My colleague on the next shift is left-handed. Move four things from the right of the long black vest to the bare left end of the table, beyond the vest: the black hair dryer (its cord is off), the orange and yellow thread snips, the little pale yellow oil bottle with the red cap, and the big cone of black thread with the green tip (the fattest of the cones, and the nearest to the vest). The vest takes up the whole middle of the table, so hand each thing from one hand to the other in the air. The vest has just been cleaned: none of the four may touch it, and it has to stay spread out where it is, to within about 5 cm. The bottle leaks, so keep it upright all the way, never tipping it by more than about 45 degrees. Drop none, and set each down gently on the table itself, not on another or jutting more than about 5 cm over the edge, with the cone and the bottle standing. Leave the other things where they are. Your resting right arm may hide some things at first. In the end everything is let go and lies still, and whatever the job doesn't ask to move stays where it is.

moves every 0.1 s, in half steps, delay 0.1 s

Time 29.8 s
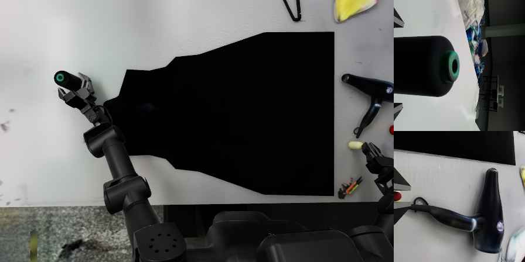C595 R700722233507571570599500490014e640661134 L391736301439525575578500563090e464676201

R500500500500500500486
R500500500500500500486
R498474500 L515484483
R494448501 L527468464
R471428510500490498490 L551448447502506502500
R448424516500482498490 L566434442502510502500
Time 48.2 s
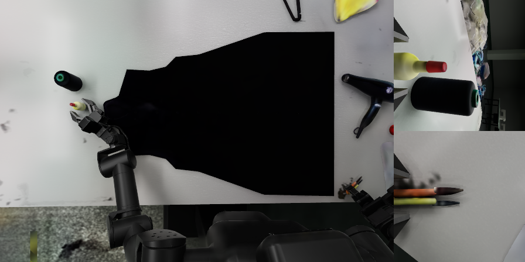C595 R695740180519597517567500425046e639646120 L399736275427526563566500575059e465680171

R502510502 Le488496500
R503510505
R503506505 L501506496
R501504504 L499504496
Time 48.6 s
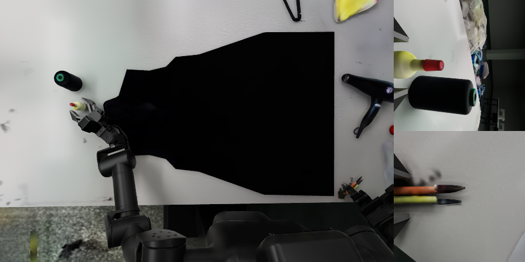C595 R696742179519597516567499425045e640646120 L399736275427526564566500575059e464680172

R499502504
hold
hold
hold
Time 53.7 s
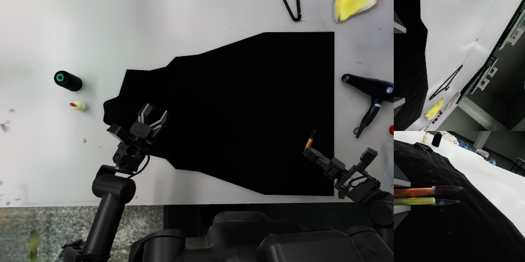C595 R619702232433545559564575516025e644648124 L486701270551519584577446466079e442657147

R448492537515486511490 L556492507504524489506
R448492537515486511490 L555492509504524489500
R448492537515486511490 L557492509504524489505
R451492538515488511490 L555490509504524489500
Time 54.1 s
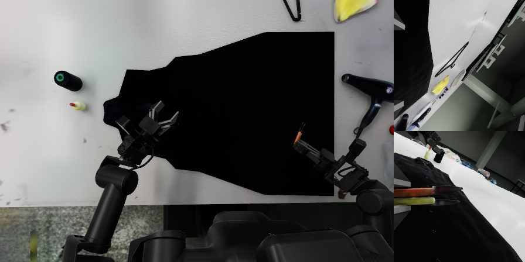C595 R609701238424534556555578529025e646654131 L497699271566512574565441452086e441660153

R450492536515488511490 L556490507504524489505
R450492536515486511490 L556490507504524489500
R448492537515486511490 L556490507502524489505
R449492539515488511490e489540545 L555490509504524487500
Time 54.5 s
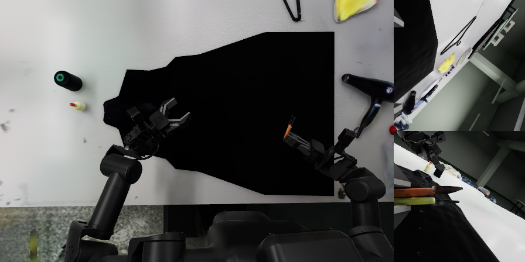C595 R599701245417522551546579541025e646660139 L509698272579505562551437441091e442664161

R448490537515488511490e485540546 L557490509504524487505
R449490539515488513490 L557492509504522489500
R449490539515488513490 L557488509504522489505
R449490539515488511490 L556490507504524489500
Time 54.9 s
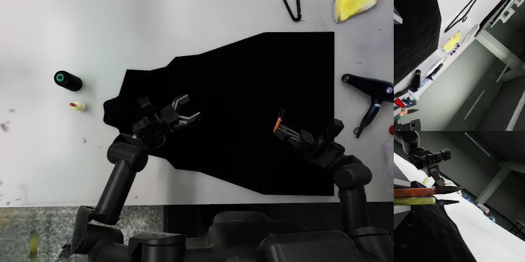C595 R588700252411511545535578552025e644667148 L520696273588497548534435432096e445669171

R448490537515486511490 L556490507504524489505
R448490537515486511490 L557490509504524489500
R449490539515488511490 L557488509504524489505
R451490538515488513490 L557488509504522489500
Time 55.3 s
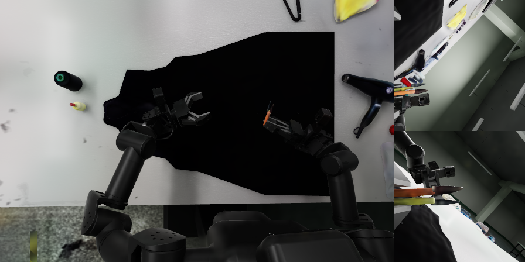C595 R578699258407500537524575562025e641673159 L531694274594489532517434427101e451673180

R448490537515488513490 L557488509504518491500
R450492536513488512490 L556490507502516491500
R468492525507492507490 L534492506501510496500
R474492522507494507490 L530494506502506498500
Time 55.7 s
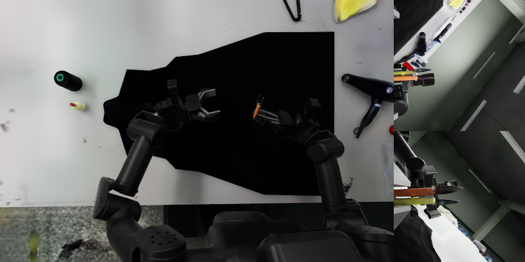C595 R569698264405490528513571569025e636677169 L541693275596482520504435424104e457676189

R472492522509492506490 L530494506502506498500
R468492523509492506490 L533492504502506498500
R479492518507496505490 L521492504502504498500
R482494514505496505490 L519494502
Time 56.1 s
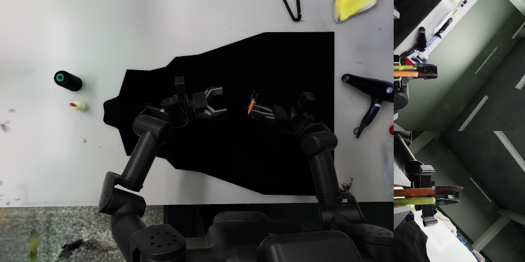C595 R564697268404485523507568573025e633679176 L547692276597481517500436424104e460677192

R486494511505496505490 L519496502
R486494511505498503490 L516496501
R487496509505498503490 L513496502
R489494508 L513496502
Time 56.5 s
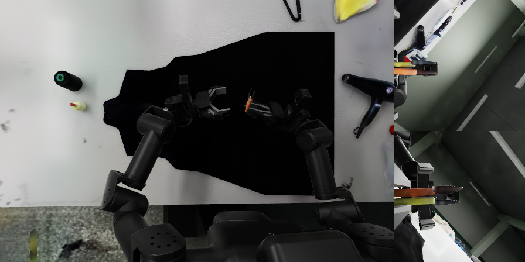C595 R562697270404482521504566575025e631680179 L549691276597480516500436424104e462678193

R489494508503498504490 L513496502
R489494508 L513496502
R489496508503498504490 L511496502
R493496505 L506496501
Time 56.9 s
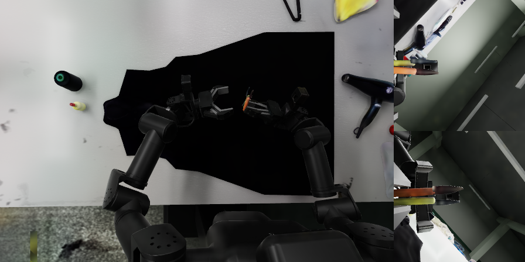C595 R560697271404480519502565576025e629680181 L552691277597480516499436423104e463678194

R497496505 L504498499
R498496502
R498496502
R498496502
R498496502
R498496500
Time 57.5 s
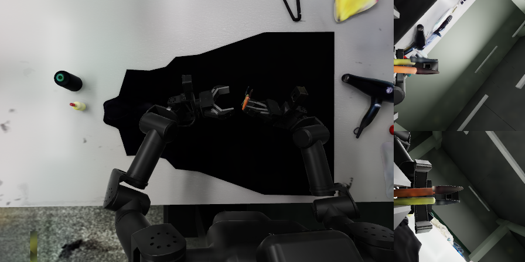C595 R559697271404480519501565576025e629680182 L552691277597480516499436424104e463678194

hold
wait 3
L513496504504502501460
L525492505506502501460
L526490507506500499460
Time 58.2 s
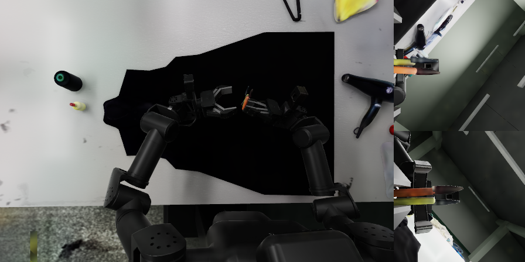C595 R559696271404479518501564576025e628680182 L554690277597480515499437422087e464678195

L515496505502500500473
L513498504500500500484
L513498504500500500492
L515498501
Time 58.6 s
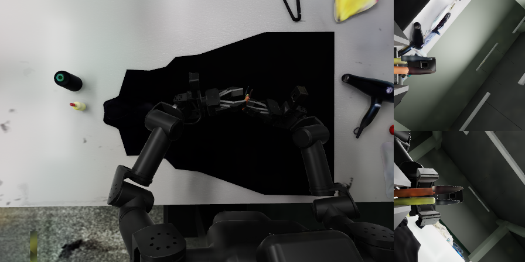C595 R559696271404479518501564576025e628680182 L558689278597480514499439421050e466679196

L513500504
L513500504
L511500502
L506500501500500500460
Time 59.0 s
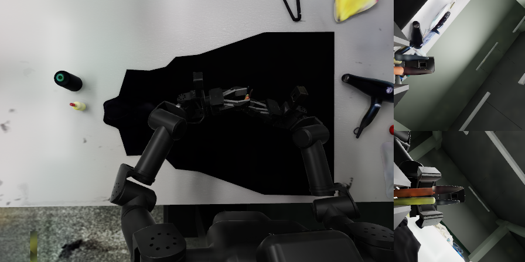C595 R559696271404479518501565576025e628680182 L560688278597479514498439421049e468679197

L502502500500500500460
L500502500500500500462
L498502500500500500475
L498502500500500500475
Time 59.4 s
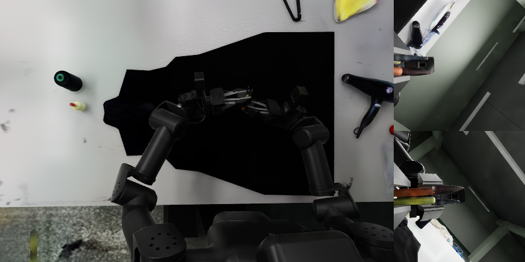C595 R559696271404479518501564576025e628680182 L561688278597479514499439421026e468679197

L500502500500500500475
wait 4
R502500502500500500521
R502500502500500500521
R500500500502500500518
R500500500500500500506
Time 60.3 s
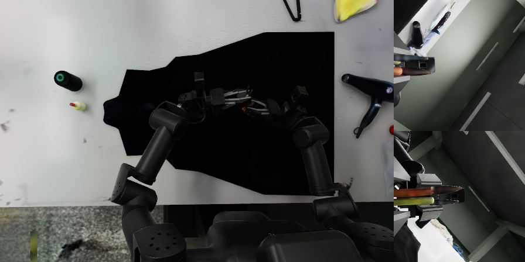C595 R559696272404479519501564577041e628680182 L561688278597480514499439421026e469679197

hold
hold
hold
R520504496 L477502496500498502490
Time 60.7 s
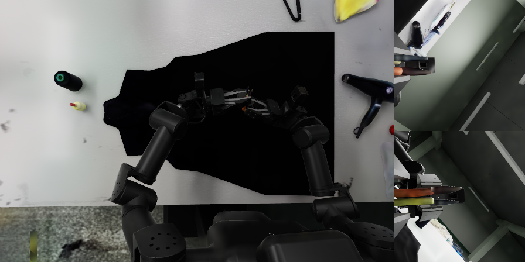C595 R559696272404479519501564576044e629680182 L561688278597480514499439421026e468679197

R537508493 L456508493
R551512492499502496500 L441514491497496507490
R553514491499504494500 L441514491495496507490
R553512491496508493500 L440514487494494511490
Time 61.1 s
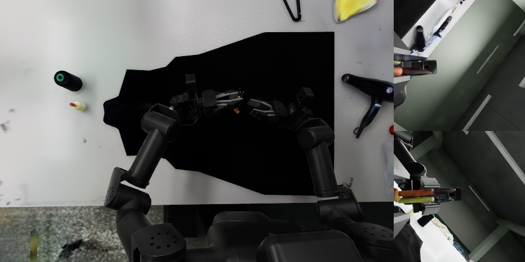C595 R566697270404481519502565576044e632679180 L553690277597482516502438422026e463678194

R553510491496510493500 L440516487493492514490
R553510491496512491506 L440514485491492516490
R554510493494512489506 L442514485491492516490
R553510491493512487507 L442512485493492516490
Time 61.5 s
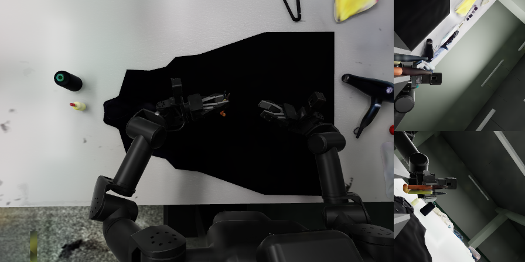C595 R577699269405487527512566574047e637677175 L541693275597493522512434426026e453674188

R553510491493514487500 L442514485493492516490
R553510491494514489505 L440514485493492516490
R553510491494514489500 L442516485491492516490
R553510491493514487505 L442516485491492516490
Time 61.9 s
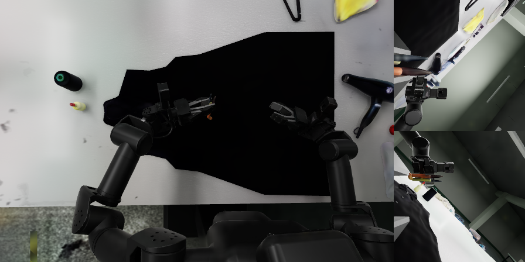C595 R587701269407496537524568569053e642674168 L529696272596505528524432431026e444668182

R553510491493514487500 L442514483493492516490
R553508491493514487505 L440514483493492516490
R553508491493514487500 L442514485491492516490
R553508491495514487506e504490469 L442514485491492516490
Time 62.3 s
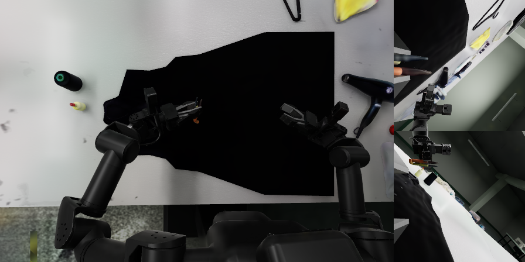C595 R598703268411506546537568563058e645671162 L517699270593518533536431437026e437661177

R553510491496514489500e502490469 L442514485491492516490e476468474
R551508492494514489505 L442516483491492518490e478470474
R551510492493514487500 L442514485493492516490
R553508491493514487505 L440514485493492516490
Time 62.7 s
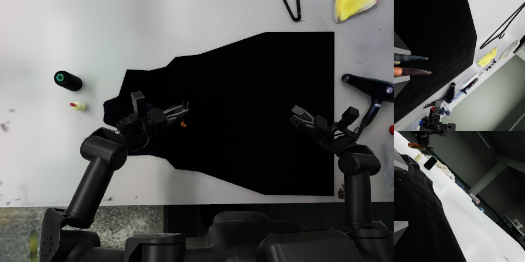C595 R608705267417516554549567556064e646669157 L506702267588530537547433443026e432654172

R553510491494514489500 L440516485491492516490
R553508491494514489506 L442514485491492516490
R553508491493514487500 L442514485491492516490
R553508491493514487505 L442514483491492516490
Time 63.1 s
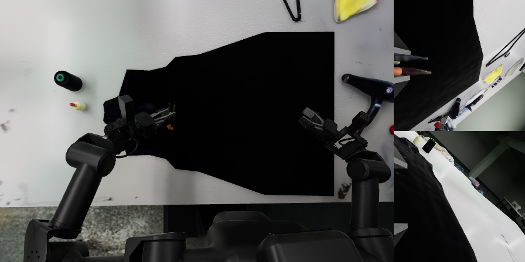C595 R619707266425525562560564547070e648666152 L494705264581542540558435450026e427647169

R553508491493514487500 L442514485491492516490
R553508491493514487505 L442514485493492516490
R551508492496514489500 L442514485493492516490
R551508492496514489505e495498487 L442516485491492516490
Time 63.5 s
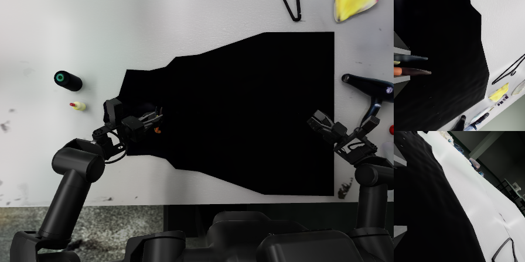C595 R630709264435534568570560538074e648664149 L482708262573553543568440458026e425641165

R553508491493514487500 L442514485491492516490
R552508494493514487506 L440512487491492516490
R552508494494514489500 L440514487491492516490
R551508492494514489506 L440514487493492516490
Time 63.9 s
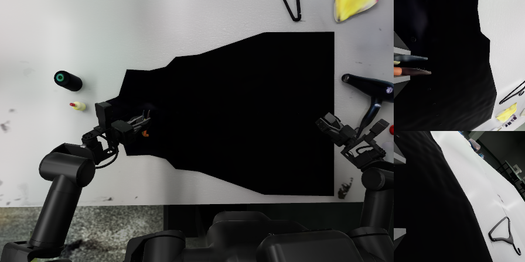C595 R641710263445542572579555528080e648663146 L470711259565563543576445466026e424638162

R553508491494514489500 L440514485493492516490e503498483
R551508492494514489505 L438514486491492516490
R553510491493514487500 L438512488493490516490
R553510491493514487505 L438512488493492518490
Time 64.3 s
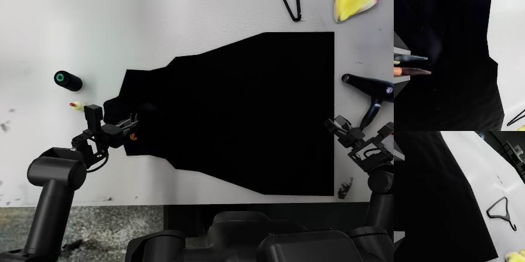C595 R652712262456550575585549517086e648662145 L458714256555572542584453473026e424636160

R551508492496514489500 L440516485491492516490
R551508492496514489505e491506498 L440514487491490516490
R553510491493516487500 L438514488491490516490
R554508495494516489505 L440512487493492516490
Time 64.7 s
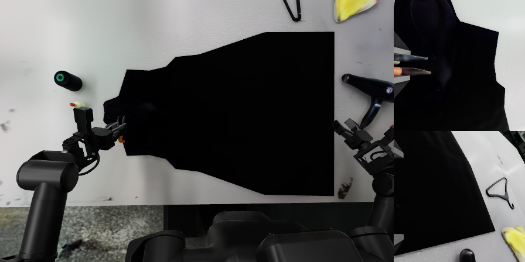C595 R662714261469556577591542506091e648662144 L447717253543581541590461481026e424635159

R552504496496514489500 L438514486493492516490
R554508493494514489505 L440514485491492516490
R552508494494514489500 L438514486491492516490
R554508493493514487505 L441512489493492516490e500504502
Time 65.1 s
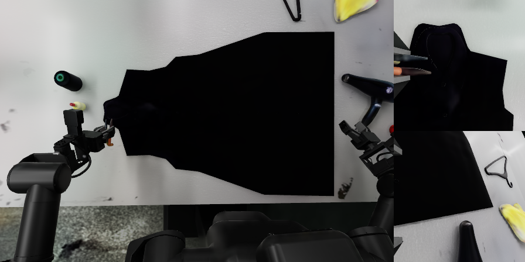C595 R673716259482561577594534495096e648662144 L435720251531587538595471489026e423634158

R554506495495514487500 L440514487491492516490e502506502
R554508495496514489505 L441512489493490516490
R552510496494514489500 L441512489493490516490
R552510494493514487500 L440512487491492516490
